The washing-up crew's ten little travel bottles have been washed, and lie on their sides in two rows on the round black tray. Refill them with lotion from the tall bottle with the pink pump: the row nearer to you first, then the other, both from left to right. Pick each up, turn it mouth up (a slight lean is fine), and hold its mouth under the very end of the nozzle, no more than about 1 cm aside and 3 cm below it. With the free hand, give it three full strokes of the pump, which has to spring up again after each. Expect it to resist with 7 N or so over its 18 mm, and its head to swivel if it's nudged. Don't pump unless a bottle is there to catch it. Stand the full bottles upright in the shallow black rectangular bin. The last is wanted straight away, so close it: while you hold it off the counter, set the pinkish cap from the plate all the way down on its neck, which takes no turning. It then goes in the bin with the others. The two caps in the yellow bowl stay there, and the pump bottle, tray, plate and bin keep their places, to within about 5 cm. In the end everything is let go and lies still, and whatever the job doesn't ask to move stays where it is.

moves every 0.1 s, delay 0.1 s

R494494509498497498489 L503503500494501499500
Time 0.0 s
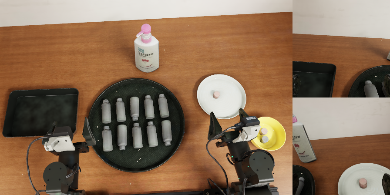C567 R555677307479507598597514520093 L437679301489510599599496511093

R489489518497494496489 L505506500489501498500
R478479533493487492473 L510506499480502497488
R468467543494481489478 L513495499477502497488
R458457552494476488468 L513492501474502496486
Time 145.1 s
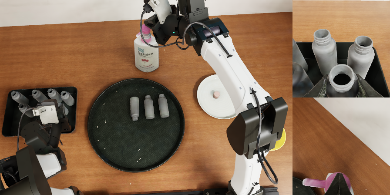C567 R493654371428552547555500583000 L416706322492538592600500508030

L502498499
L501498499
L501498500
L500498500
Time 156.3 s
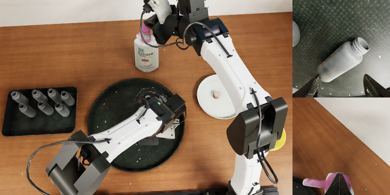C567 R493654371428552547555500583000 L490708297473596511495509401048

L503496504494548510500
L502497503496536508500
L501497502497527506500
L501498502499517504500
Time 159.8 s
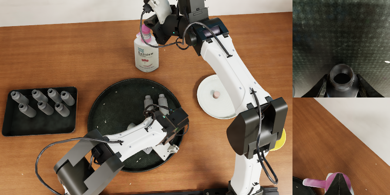C567 R493655371428552547555500583000 L490719296471594519440498420031

L501500500500500500470
L500500500500500500470
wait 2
L500486500
L500472500
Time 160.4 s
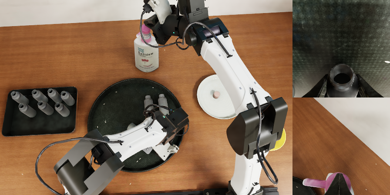C567 R493655371428552547555500583000 L490718296470594519440497420030

L501455514502490489490
L506440532507480477490
L503439545509468466490
L500446549510462462490
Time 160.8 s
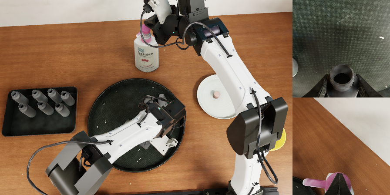C567 R493655371428552547555500583000 L488709300475595516448501414030

L498456547508459460490
L500458547507458458490
L501454548507459456490
L502450550508460455490
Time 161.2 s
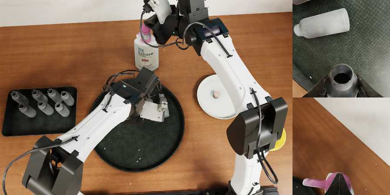C567 R493655371428552547555500583000 L484700316502598521493521402030

L501446551508463454490
L500444552507466453490
L499442553507468453490
L500440552507470453490
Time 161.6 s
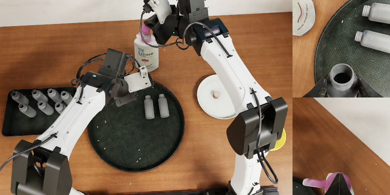C567 R493655371428552547555500583000 L481690336534585540547522414030

L507444551506474456490
L512450550504477459490
L519463543501483467490
L520476536498487475490
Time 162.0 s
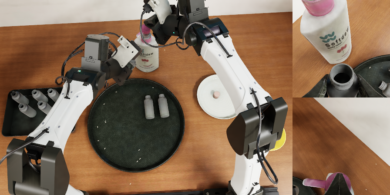C567 R493655371428552547555500583000 L483678352549565558570510430030

L517482527498491483490
L514481521500494488490
L512480513502497491490
L508480509503499494490
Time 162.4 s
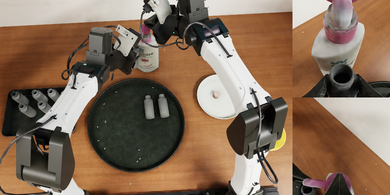C567 R493655371428552547555500583000 L487677360552560561578496437030

L505482506503499496490
L504482506503500496490
L504483505504500497490
L504483505504500497490
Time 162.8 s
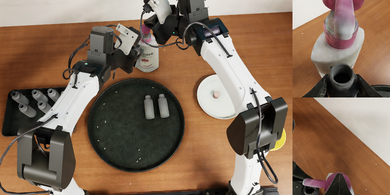C567 R493655371428552547555500583000 L488676361553559562579495438030

L503485504503500497490
L502489502
L502493501
L501496500
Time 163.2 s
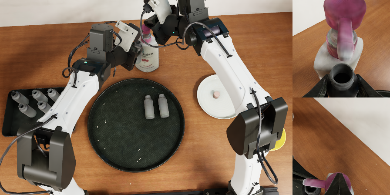C567 R493655371428552547555500583000 L489673362554556563579494438030

L500497500
L500497500
L500497500
L500498500
L500498499
L500498499
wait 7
L499497499
L498496499
L498496499
L498496500
L498496500
L498496500
L498496500
L498496500
L498496500
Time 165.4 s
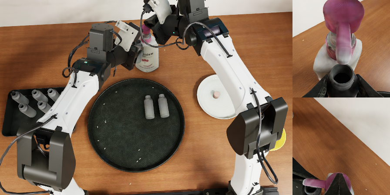C567 R493655371428552547555500583000 L489673362554555563578494438030

L499496500
L499498500
hold
hold
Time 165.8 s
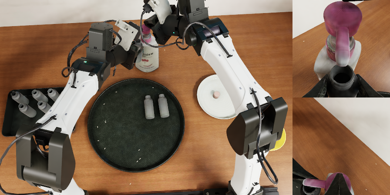C567 R493655371428552547555500583000 L489672362554555564578494438030

hold
R502527500496501498500
R504554500491502495500
R508574496487503492500
R511591492482504490500
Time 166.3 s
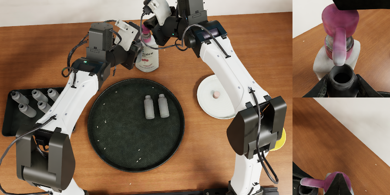C567 R492657372428551548555500583000 L489672362554555564578494438030

R512595492480504489500
R512593492480505489500
R512588492481505489500
R512587493480505489500
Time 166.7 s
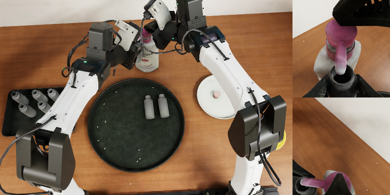C567 R493660371428550548555499583000 L489672362554555564578494438030

R507551496486503493500
R501515500494501497500
R500497500496500498500
R498478502500499501500
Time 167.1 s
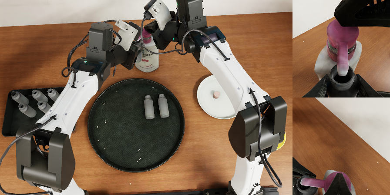C567 R493659370428551547555500583000 L489672362554555564578494438030

R498487503
R499502502
R501530503494501497500
R503554503490502494500
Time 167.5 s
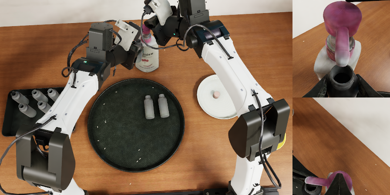C567 R493654370428550548555500583000 L489672362554555564578494438030

R506576500486503492500
R509591498483504490500
R511599494480504489500
R512596494480505489500
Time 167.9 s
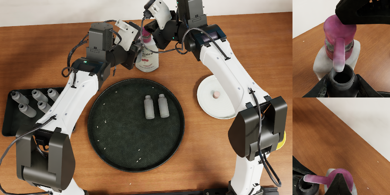C567 R493660371428551547555500583000 L489672362554555564578494438030

R512588494481505489500
R512588493480505489500
R507551497487503493500
R501515501494501497500
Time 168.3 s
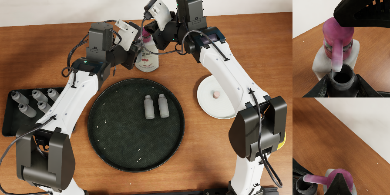C567 R493661371428550548555499583000 L489672362554555564578494438030

R500497501496500499500
R498478503500500501500
R498487503
R498502503
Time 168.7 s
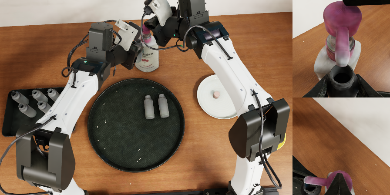C567 R493655370428550548555500583000 L489672362554555564578494438030

R501530504494501497500
R503554504490502494500
R506576501486503492500
R509591498483504490500
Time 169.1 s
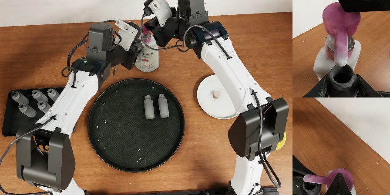C567 R493656371428551547555500583000 L489672362554555564578494438030

R511599494480504489500
R512596493480505489500
R512588494481505489500
R512588493480505488500
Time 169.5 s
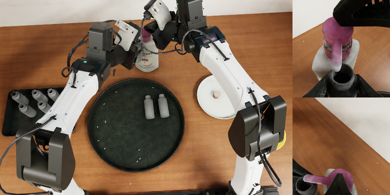C567 R493661371428550548555500583000 L489672362554555564578494438030

R512588494480504488500
R512587494480504488500
R512587494480505488500
R512587494480505488500
R512587494480505488500
R512587494480505488500
R512587494480504488500
R512587494480504488500
R506551498487503493500
R501515502494501497500
R500499501496500498500
R498482503500500500500
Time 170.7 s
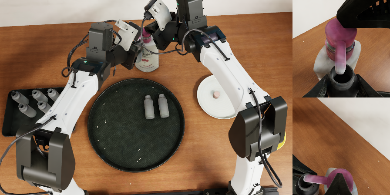C567 R493659370428551547555501583000 L489672362554555564578494438030

R498488504500500500500
R498497503
R498499505 L491500490
R498502504 L482500480
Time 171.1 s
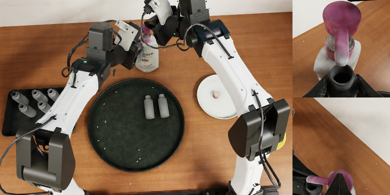C567 R493654370428551547555500583000 L489672362554555563578494438030

R498505504 L463501467501495501490
R498506504 L447500463503490501490
R498506504 L435501464505483501490
R498506504 L428503466505479501490
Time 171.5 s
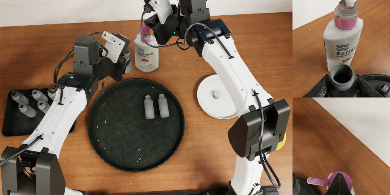C567 R493653370428551547555500583000 L477672351550555567582495443030

R499505503 L424508467504476501490
R499502501 L423510468504474501490
L423511468503473501490
L423512468503473500490
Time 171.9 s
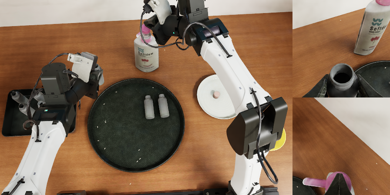C567 R493655371428552547555501583000 L453672339532550581593499464030

L423511468503473500490
L423512466503473500490
L425512466503474500490
L426512465503474500490
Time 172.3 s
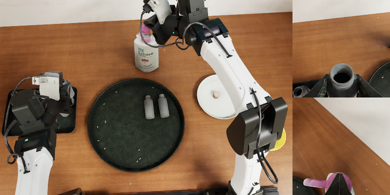C567 R492655371428551547555501583000 L427674327506546589600501493030

L428512465503476499490
L430512465504477499490
L431514465504478499490
L433517465503479499490
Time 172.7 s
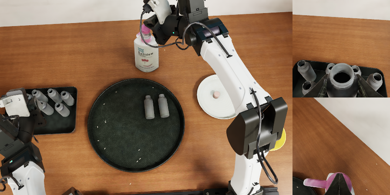C567 R492655371428551547555501583000 L401675315477540589597502524030

L442533472502482498490
L451551478500485496490
L470567487498490494490
L484572494497494494490
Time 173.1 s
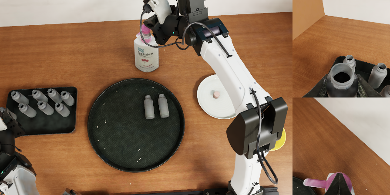C567 R492655371428551547555501583000 L380682307458533584590504544030

L495566499497497493490
L498559500496497493490
L499543502497497494490
L499533502497497495490
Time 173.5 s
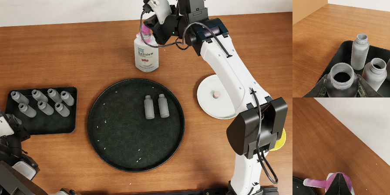C567 R492655371428552547555501583000 L377699308456534583589502546030

L501522501498498496490
L501515499498498496490
L501510498499498497490
L501508498499498497490
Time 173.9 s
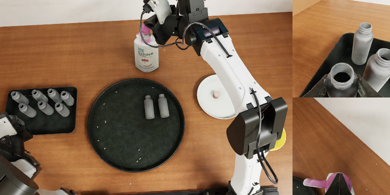C567 R493655371428552547555501583000 L376703309457535583589501546030

L501509498499498497490
L501509498499498497490
L501508498499498498490
L501505499
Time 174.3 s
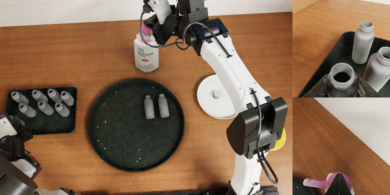C567 R493655371428552547555501583000 L376704309456536582588500547030

L502504499
L501503499
L501502499
hold
